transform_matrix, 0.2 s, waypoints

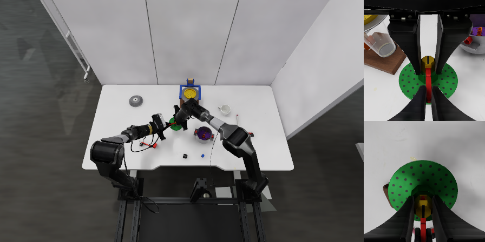R 338 76 119, 13 29 -95, -89 -39 -24, 18. L 315 122 125, 48 -70 -54, -88 -41 -25, 6. Camera -151 46 1043, 47 0 -88, 2 -100 1
right matrix: 0.442 -0.888 0.125 0.338 -0.872 -0.392 0.293 0.076 -0.211 -0.238 -0.948 0.119; gripper: 0.018
left matrix: 0.043 -0.878 0.476 0.315 -0.592 -0.406 -0.696 0.122 0.805 -0.251 -0.538 0.125; gripper: 0.006

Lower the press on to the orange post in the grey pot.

right matrix: 0.450 -0.885 0.116 0.334 -0.864 -0.399 0.309 0.081 -0.227 -0.239 -0.944 0.120; gripper: 0.000
left matrix: 0.036 -0.885 0.465 0.318 -0.579 -0.398 -0.712 0.118 0.815 -0.244 -0.526 0.124; gripper: 0.003
